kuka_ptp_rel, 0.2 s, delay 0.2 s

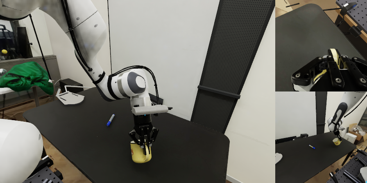R joints 41 24 -45 -133 -14 126 -48, 400 -139 145, -42 -45 -79, -78 62 7, 13. Camera 38 -313 603, 77 48 -43, 54 -84 3

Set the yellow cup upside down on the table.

PTP_REL {A1 -1.35, A2 8.52, A3 1.19, A4 9.75, A5 -0.06, A6 -8.44, A7 -0.32}
GRIP(0.1)
